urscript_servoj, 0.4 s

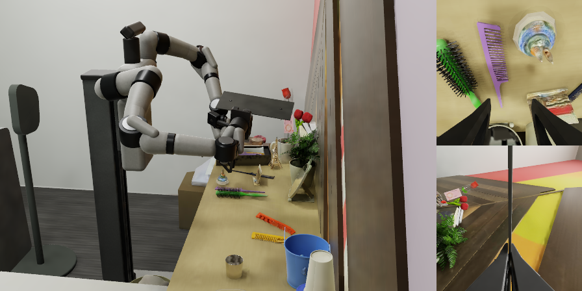R joints -14 64 -8 -98 -16 -76 4, 428 -197 395, 22 95 22, 8 -24 97, 2. L joints -68 38 -96 -107 -59 -13 -51, 355 47 87, 27 -2 -96, 15 99 2, 44. Camera 497 -1751 841, -10 93 -34, 99 11 0
servoj([-0.2442, 1.1222, -0.1340, -1.7065, -0.2746, -1.3277, 0.0709]) # right
rq_move(248) # right
servoj([-1.1866, 0.6552, -1.6823, -1.8618, -1.0335, -0.2350, -0.8874]) # left
rq_move(129) # left

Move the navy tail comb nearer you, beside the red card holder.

rq_move(255) # right
servoj([-1.2089, 0.6904, -1.6503, -1.7400, -1.0900, -0.4146, -0.7176]) # left
rq_move(124) # left
